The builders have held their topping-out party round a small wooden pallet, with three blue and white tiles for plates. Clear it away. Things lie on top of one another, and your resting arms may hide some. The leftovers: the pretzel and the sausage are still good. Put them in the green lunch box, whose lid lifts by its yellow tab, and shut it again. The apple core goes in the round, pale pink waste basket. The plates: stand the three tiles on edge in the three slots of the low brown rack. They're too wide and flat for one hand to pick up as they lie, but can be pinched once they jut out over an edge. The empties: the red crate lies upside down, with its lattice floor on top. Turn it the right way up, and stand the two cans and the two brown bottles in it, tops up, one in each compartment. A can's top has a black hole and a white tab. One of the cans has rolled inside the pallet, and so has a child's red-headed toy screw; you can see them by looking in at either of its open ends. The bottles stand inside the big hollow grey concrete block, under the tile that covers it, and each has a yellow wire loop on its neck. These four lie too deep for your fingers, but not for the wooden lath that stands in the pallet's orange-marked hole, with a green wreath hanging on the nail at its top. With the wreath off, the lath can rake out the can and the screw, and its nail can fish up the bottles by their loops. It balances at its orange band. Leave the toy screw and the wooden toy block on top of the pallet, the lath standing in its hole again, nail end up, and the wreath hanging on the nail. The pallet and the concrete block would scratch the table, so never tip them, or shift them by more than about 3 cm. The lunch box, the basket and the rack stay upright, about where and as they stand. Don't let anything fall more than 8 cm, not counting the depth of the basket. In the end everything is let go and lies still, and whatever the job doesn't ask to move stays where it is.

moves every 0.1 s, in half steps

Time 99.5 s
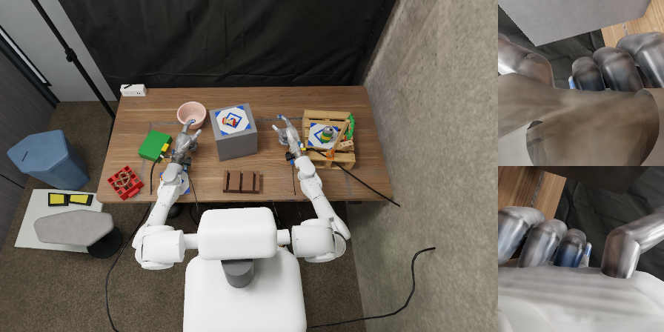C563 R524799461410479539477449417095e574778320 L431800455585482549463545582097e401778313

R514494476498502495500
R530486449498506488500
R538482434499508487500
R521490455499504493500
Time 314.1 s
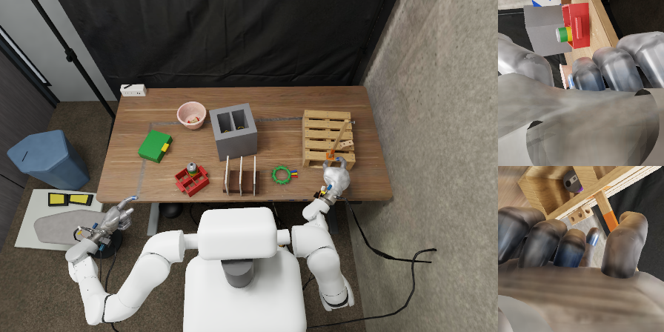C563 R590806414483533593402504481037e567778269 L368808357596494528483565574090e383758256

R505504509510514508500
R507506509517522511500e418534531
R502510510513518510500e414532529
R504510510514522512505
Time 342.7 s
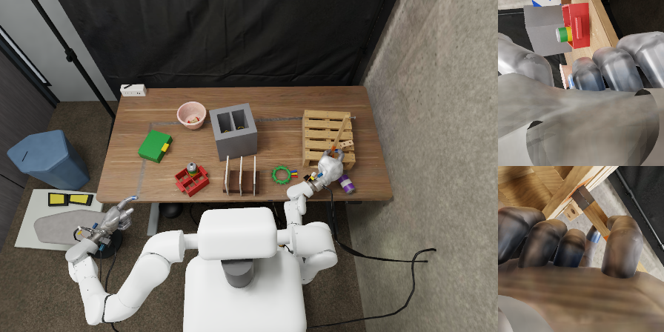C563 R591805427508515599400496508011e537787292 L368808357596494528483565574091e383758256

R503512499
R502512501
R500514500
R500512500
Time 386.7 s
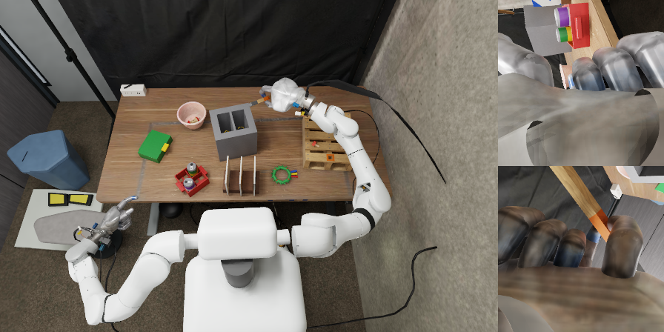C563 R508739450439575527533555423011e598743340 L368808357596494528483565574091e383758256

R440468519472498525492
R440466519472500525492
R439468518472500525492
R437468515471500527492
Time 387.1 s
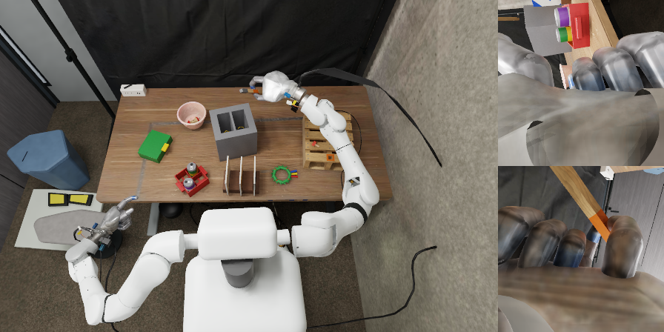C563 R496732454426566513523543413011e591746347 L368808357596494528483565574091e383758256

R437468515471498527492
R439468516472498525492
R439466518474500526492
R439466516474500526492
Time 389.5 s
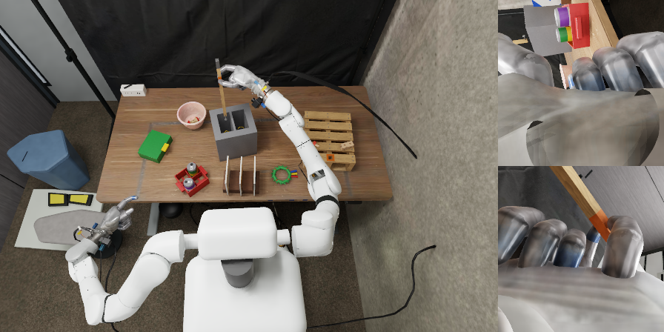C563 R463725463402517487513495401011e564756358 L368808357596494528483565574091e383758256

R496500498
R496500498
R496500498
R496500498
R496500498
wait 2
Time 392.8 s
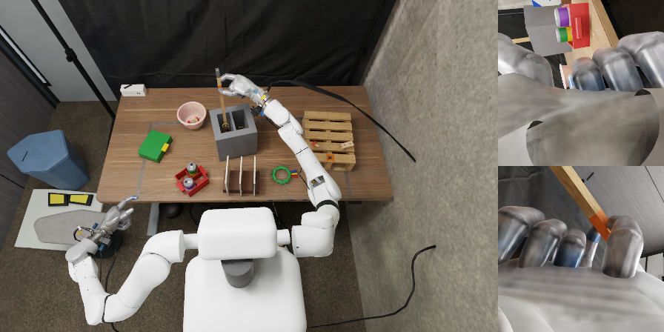C563 R463731460402517487512495401011e564760355 L368808357596494528483565574091e383758256

R504406500
R504404500
R504404500
R504404500
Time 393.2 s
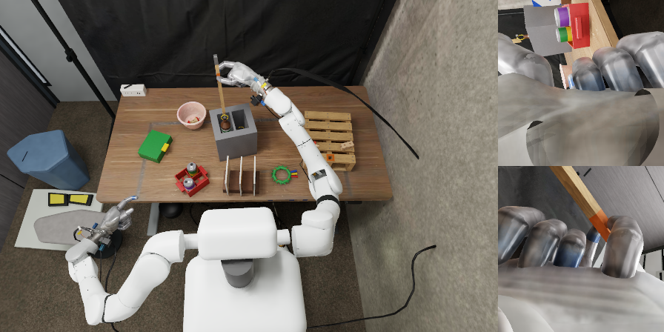C563 R463717460402517487512495401011e565755359 L368808357596494528483565574091e383758256

R504404500
R503410499
R502416496
R502424496
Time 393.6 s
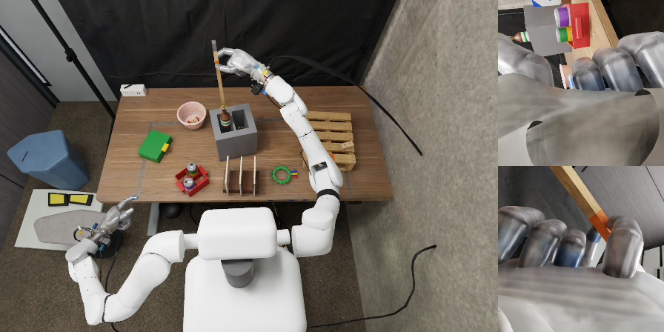C563 R463700460402517488512495401011e564748364 L368808357596494528483565574091e383758256

R503428497
R501454498
R501476498
R501494498
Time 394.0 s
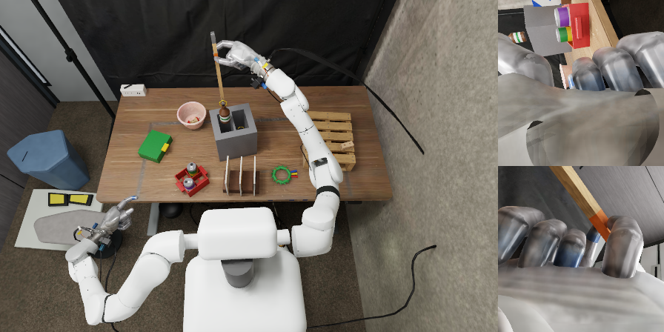C563 R463693460402517488512496401011e563745366 L368808357596494528483565574091e383758256

R503496499
R503496499
R501496498
R503496499
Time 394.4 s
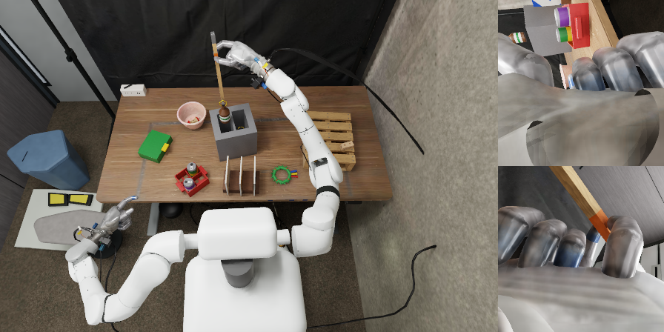C563 R463693460402517487512496401011e564745366 L368808357596494528483565574091e383758256

hold
hold
hold
hold
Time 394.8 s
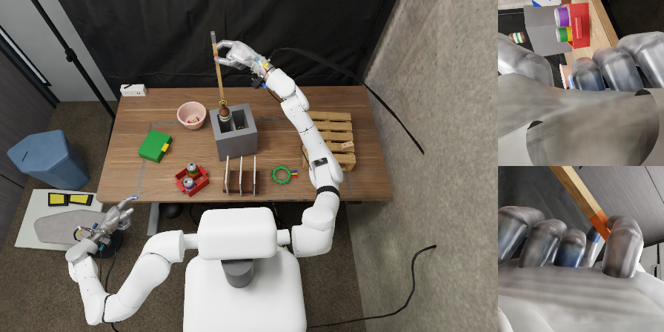C563 R463693460402517487512496401011e564745366 L368808357596494528483565574091e383758256

hold
hold
hold
hold
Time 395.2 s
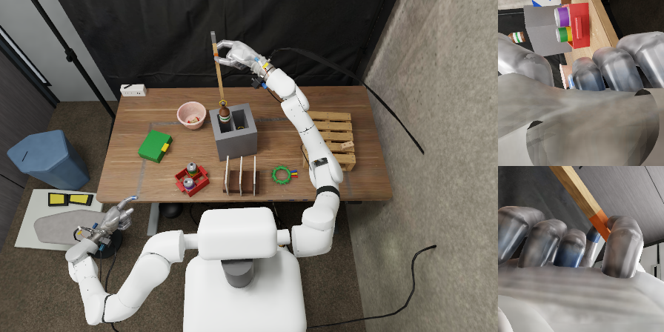C563 R463693460402517487512496401011e563745366 L368808357596494528483565574091e383758256

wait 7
R478502480
R456502460499498502492
R439504444
R457508463
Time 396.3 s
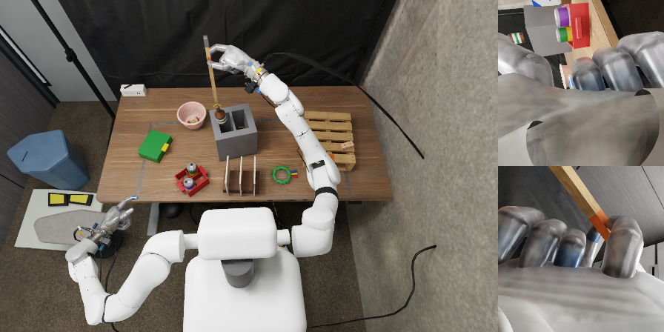C563 R456692453402516487513496401011e561747366 L368808357596494528483565574091e383758256

R460508462
R452506459498498499492
R438506442
R459504463
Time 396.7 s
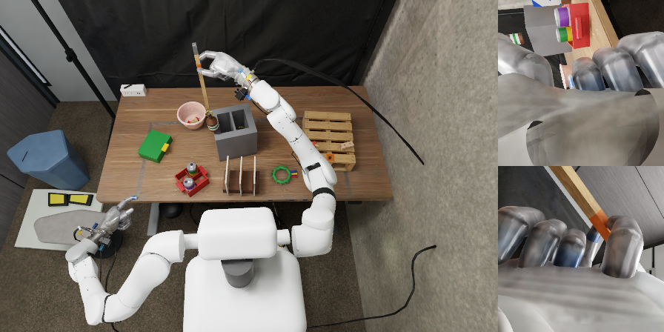C563 R448693445402516486514495401011e558749365 L368808357596494528483565574091e383758256

R463510465
R454516459500498500492
R444518447
R446524447
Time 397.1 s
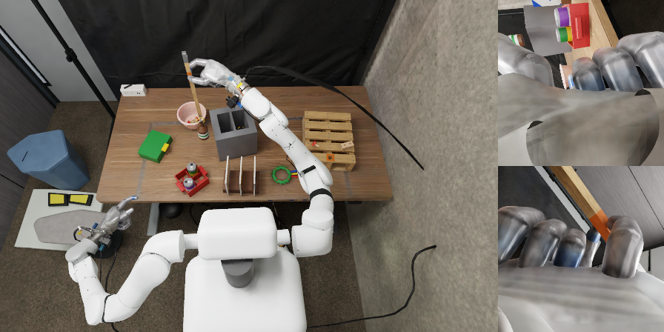C563 R440695438402516485514495401011e555752364 L368808357596494528483565574091e383758256

R448528448
R452528450
R452530450
R452534450
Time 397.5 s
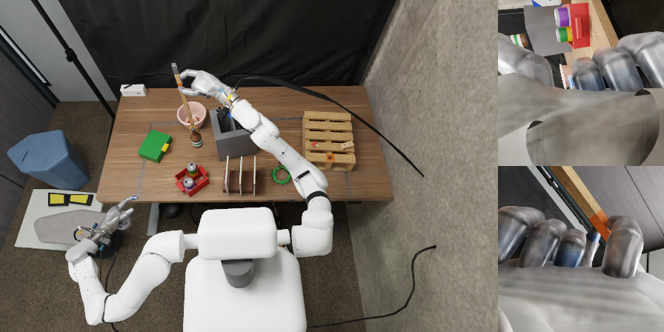C563 R432700429402516485514495401011e551756362 L368808357596494528483565574091e383758256

R454534453
R454536453500500500492
R454538453
R455538451498500499492
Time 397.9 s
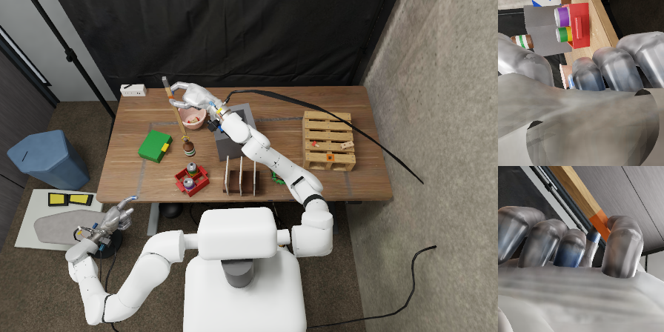C563 R424706421402516486513496401011e547760359 L368808357596494528483565574091e383758256

R456540454
R455538451
R459538453500500500492
R460544455
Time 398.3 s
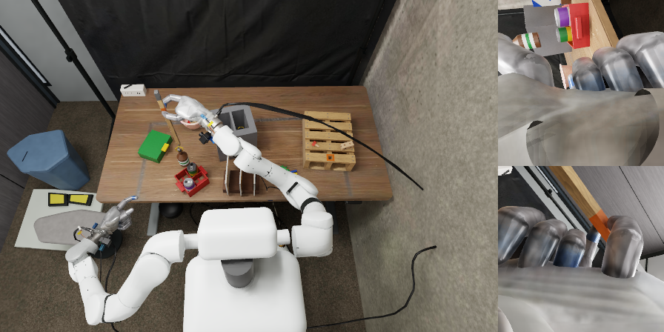C563 R417713413402516488512496401011e543764355 L368808357596494528483565574091e383758256

R463546459
R472538469498500499492
R484536481
R490536487
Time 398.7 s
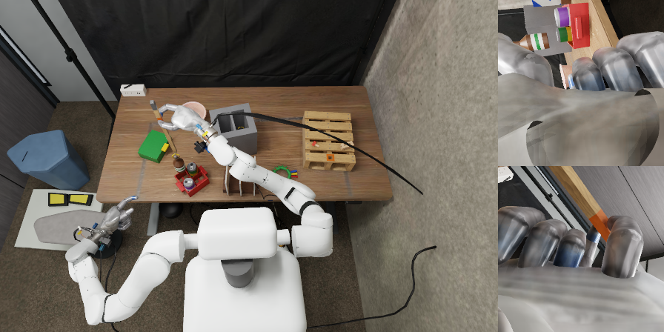C563 R413720408402516488511496401011e542768351 L368808357596494528483565574091e383758256

R491538490
R495528496
R498522499
R498520499
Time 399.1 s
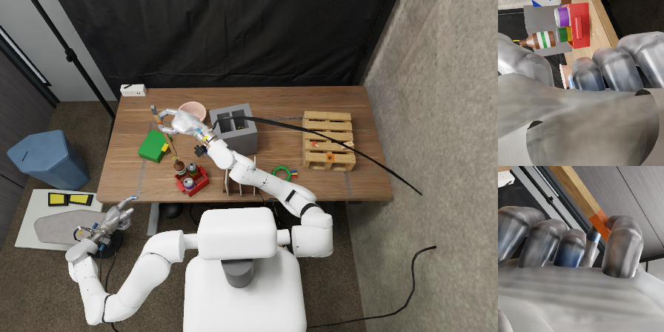C563 R412724408402516488512495401011e543770349 L368808357596494528483565574091e383758256

R498524499
R499522497
R498520499
R498520499
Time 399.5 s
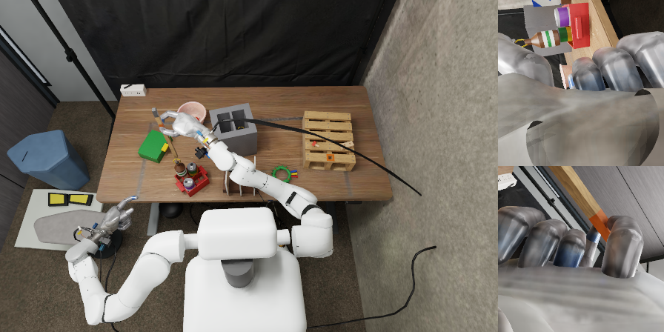C563 R412728408402516488512495401011e544771348 L368808357596494528483565574091e383758256

R498520499
R499512497
R499506497
hold
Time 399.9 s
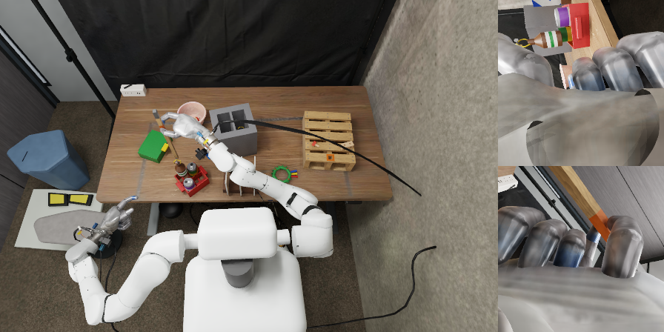C563 R412729408402516488511495401011e545771347 L368808357596494528483565574091e383758256

hold
hold
hold
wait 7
R502520501
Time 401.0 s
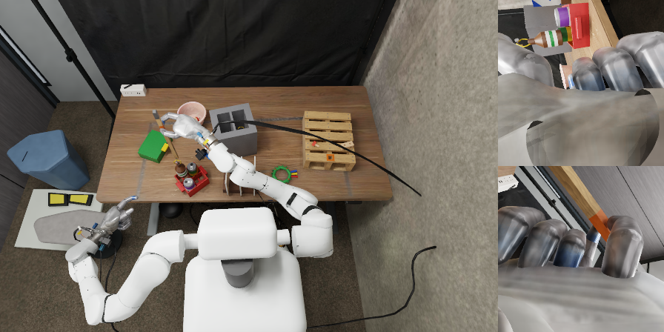C563 R412730407402516488511496401011e545772347 L368808357596494528483565574091e383758256

R504540502
R500552504
R498550504
R488528502
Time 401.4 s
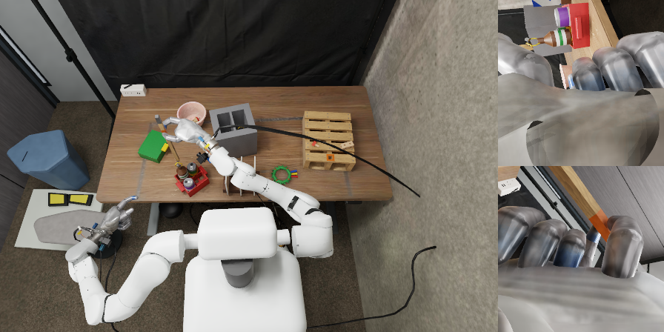C563 R412737408402516488511495401011e546773344 L368808357596494528483565574091e383758256

R479514504
R480510501
R489514500
R497528501
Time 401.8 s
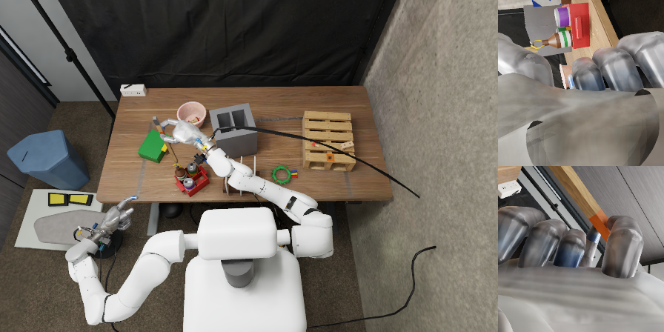C563 R409740408402516488511496401011e545774344 L368808357596494528483565574091e383758256

R500534500
R504542502
R506544502
R506546502
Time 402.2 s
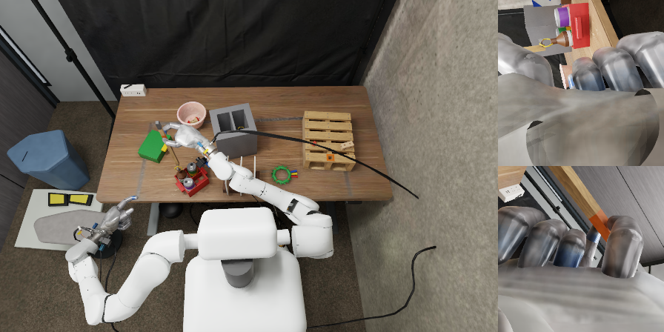C563 R410747408402516488511496401011e546775341 L368808357596494528483565574091e383758256

R504544502
R502536505
R503530508
R501518524
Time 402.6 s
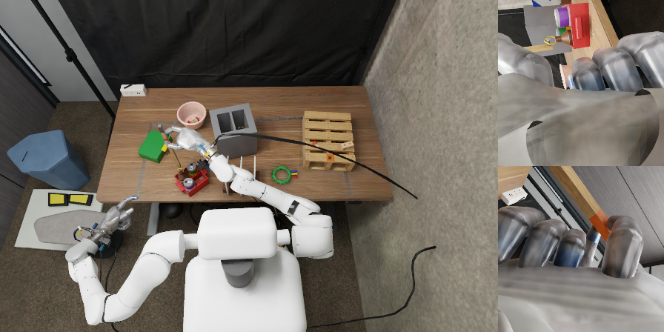C563 R410753409402516488512496401011e547776340 L368808357596494528483565574091e383758256

R498512536
R496482535
R497458527
R499434517
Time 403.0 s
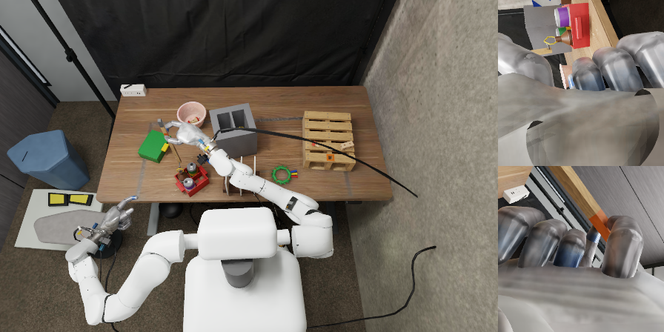C563 R409749414402517488511495401011e546774343 L368808357596494528483565574091e383758256

R501420509
R501442503
R500472500
hold
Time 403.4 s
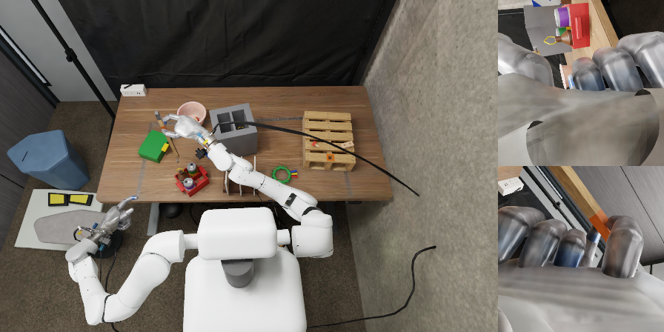C563 R410741414402516488511496401011e545772346 L368808357596494528483565574091e383758256

hold
hold
R522492520
R545482538498498499492
R562474554
